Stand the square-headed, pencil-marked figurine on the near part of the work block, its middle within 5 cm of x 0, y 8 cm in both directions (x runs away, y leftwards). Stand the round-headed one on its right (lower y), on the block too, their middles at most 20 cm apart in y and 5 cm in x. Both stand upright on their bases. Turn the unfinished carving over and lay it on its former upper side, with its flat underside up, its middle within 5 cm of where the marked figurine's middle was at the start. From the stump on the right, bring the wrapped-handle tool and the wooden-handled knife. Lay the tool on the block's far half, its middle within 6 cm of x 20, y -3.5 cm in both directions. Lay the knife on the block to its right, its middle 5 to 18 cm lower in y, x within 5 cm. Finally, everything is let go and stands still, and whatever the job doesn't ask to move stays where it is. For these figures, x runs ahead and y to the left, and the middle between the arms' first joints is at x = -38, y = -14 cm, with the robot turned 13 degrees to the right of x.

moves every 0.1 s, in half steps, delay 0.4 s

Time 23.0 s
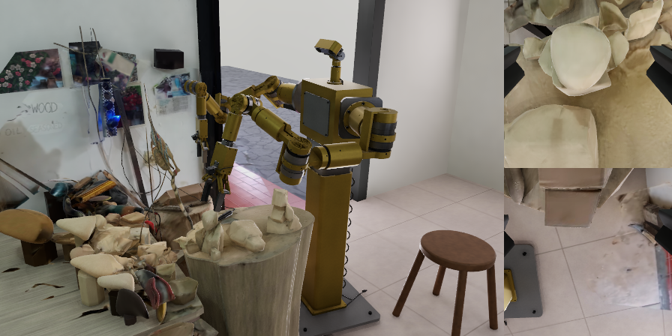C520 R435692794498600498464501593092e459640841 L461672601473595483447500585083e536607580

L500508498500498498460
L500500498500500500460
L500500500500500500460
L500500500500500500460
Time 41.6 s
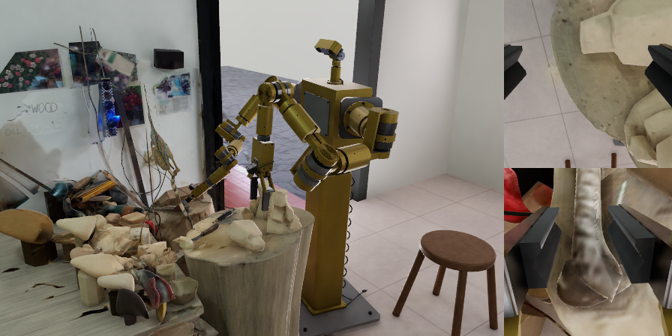C520 R408736750428567520533507594029e482661797 L505659587495600498461500592081e552605558

R502488500
R502476500
R506470502
R512470504
R508482502
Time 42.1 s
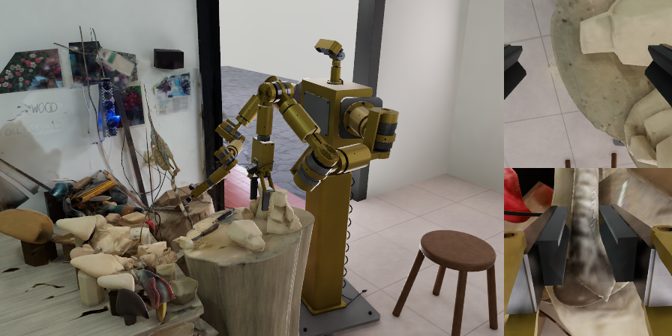C520 R408735750428567520533507594022e482661797 L505659587495600498461500592081e552605558

R502494498
hold
hold
R516484493500498500490
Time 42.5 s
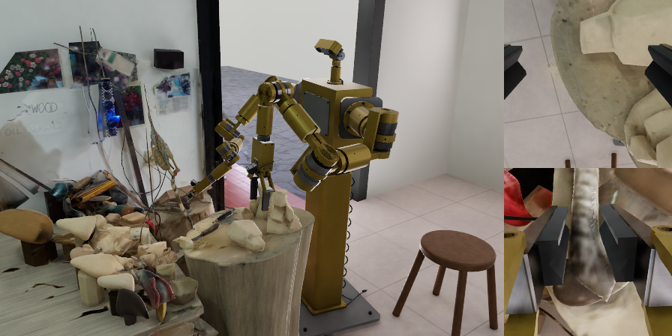C520 R410730751428567520534507594022e481661799 L505659587495600498461500592081e552605558

R532468489500496500490
R555442476502490498490
R575424467504486498490
R582412459502484498490
R586410456500484498490
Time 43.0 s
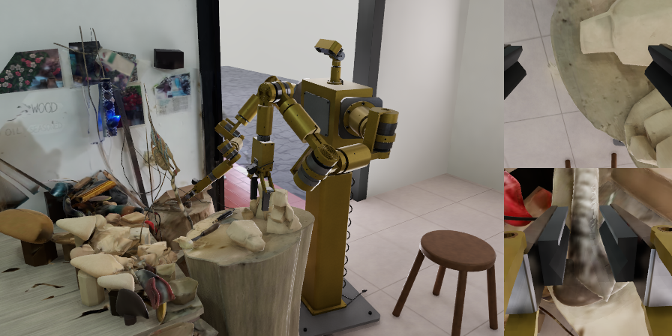C520 R413728751428567520533507594022e480660798 L505659587495600498461500592081e552605558

R586410454500484498490
R588410454502484498490
R586414440502480498490
R583420427500474498490
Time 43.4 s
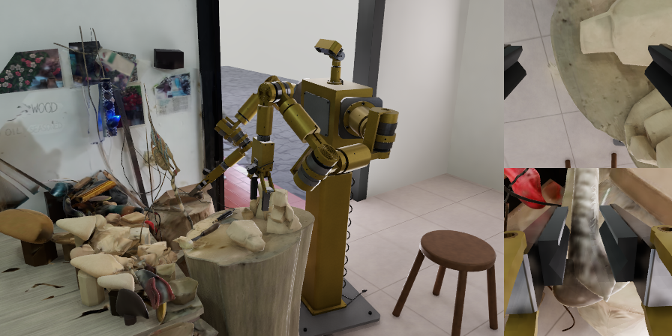C520 R428713745428568516525503597022e480658794 L505659587495600498461500592081e552605558

R574438405500468498490
R563454387500464498490
R549476378500460500490
R535492372498456500490
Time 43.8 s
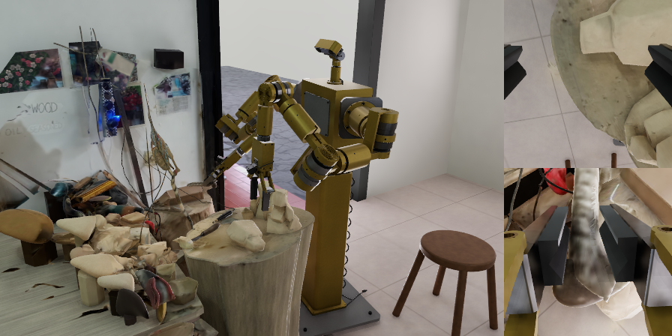C520 R448693734428569506509500600022e483651781 L505659587495600498461500592081e552605558

R527504373498458498490
R521508375496460498490
R519512375494460498490
R517514377492462496490
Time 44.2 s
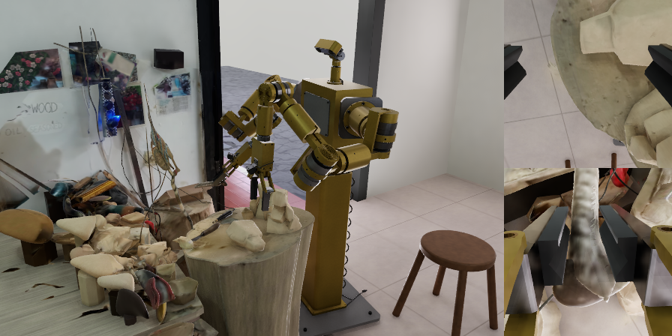C520 R458688712429570488483500599022e486646773 L505659587495600498461500592081e552605558

R515516377490464496490
R513516377488464495490
R511520379488466493490
R507522380486466493490
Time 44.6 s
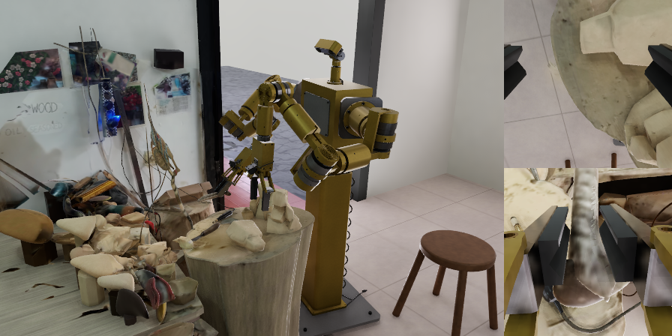C520 R463690684438569464453504588022e487645772 L505659587495600498461500592081e552605558

R509522380486466493490
R507522382486466491490
R507522384486468491490
R505522388486470491490
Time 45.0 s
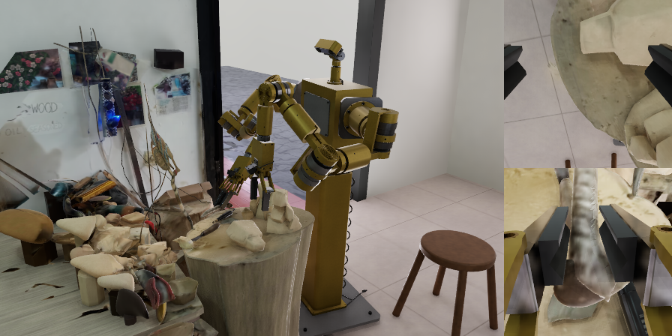C520 R467692657454567442431514571022e486644773 L505659587495600498461500592081e552605558

R505532430492482492490
R499542472496496496490
R504534490
R504526498
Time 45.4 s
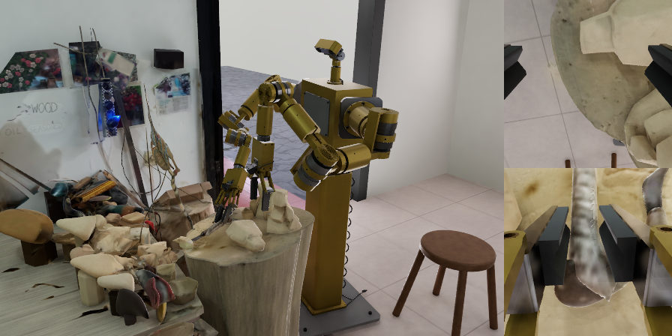C520 R469697631476562425416525548022e487643771 L505659587495600498461500592081e552605558

R502510500
hold
hold
hold
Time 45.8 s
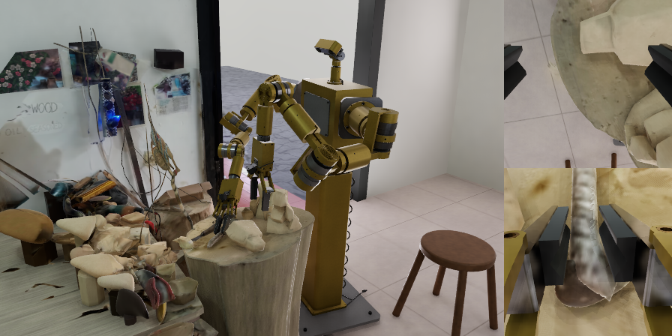C520 R469704625481560422414528543021e491642767 L505659587495600498461500592081e552605558

R502500498500500500516
R500500500500500500516
R500500500500500498514
hold
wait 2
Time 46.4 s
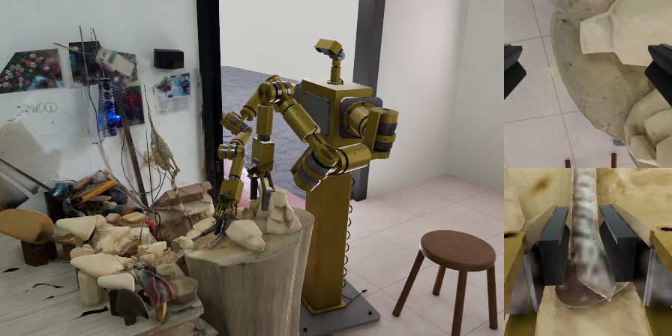C520 R469704624481560422414528542027e491643767 L505659587495600498461500592081e552605558

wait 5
R504480506
R506462512
R499436534502504508500
R494420558504508512500
R485426581507510522500
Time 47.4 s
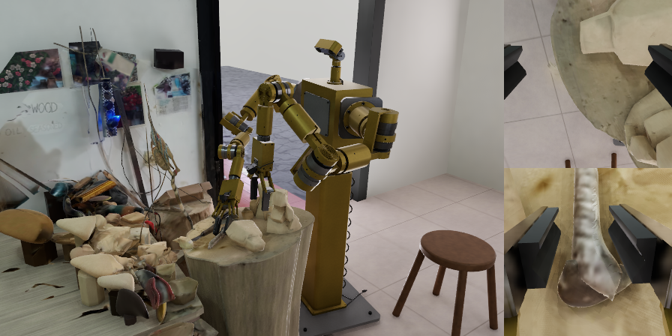C520 R471703625482560422415530543036e490642768 L505659587495600498461500592081e552605558

R476442601509514528500
R478450603509516528500
R480452599509516526500
R487462573507510520500
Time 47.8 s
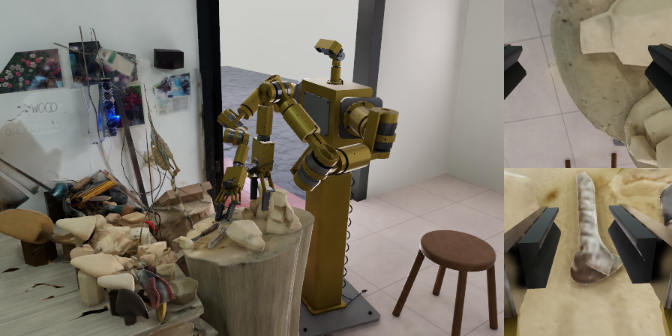C520 R471691634475561425415524547036e484642772 L505659587495600498461500592081e552605558

R492472546505506514500
R495486522502504506500
R500494504
hold
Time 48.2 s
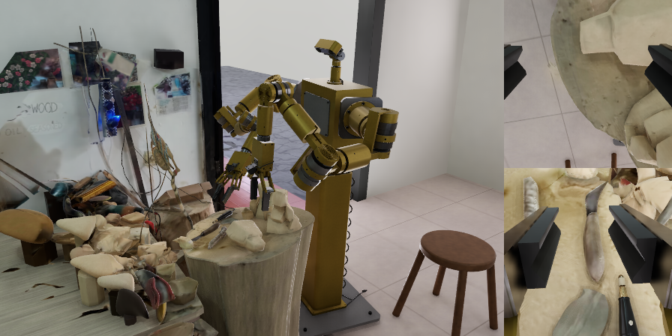C520 R466682655456560433419505558036e479641777 L505659587495600498461500592081e552605558

hold
hold
hold
hold
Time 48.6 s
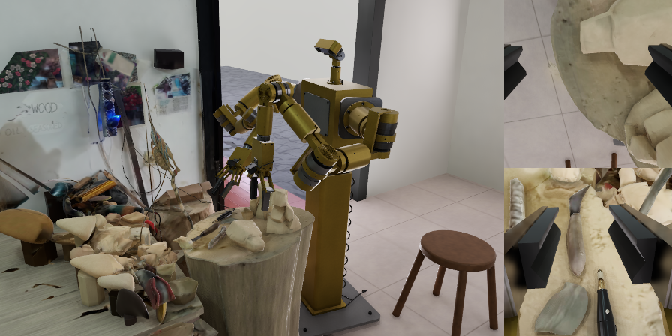C520 R465680659452559436420500560036e478640777 L505659587495600498461500592081e552605558

hold
hold
hold
hold
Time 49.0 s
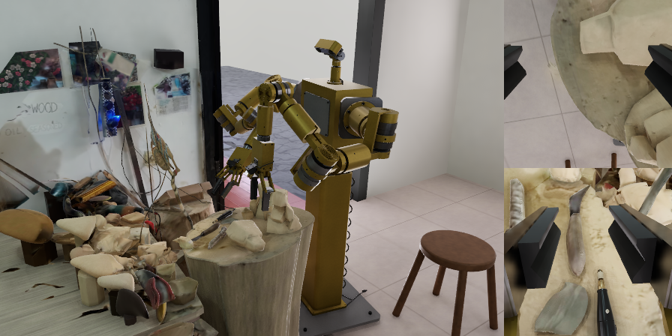C520 R465680659452559436420500560036e478640777 L505659587495600498461500592081e552605558

hold
hold
hold
hold
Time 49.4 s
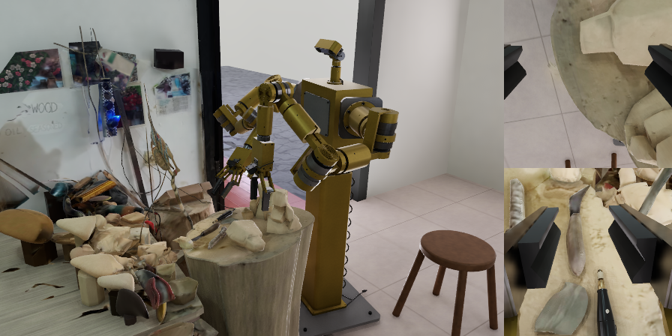C520 R465680659452559436420500560036e478640777 L505659587495600498461500592081e552605558

done
